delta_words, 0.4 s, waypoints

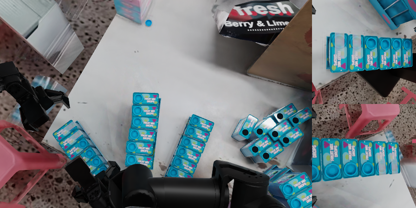R -188 941 -26, -33 88 35, 79 5 61, 107. L -315 936 142, 29 88 -37, -79 0 -62, 107. Camera 1057, 0 98 20, 100 0 0

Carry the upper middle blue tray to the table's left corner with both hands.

done
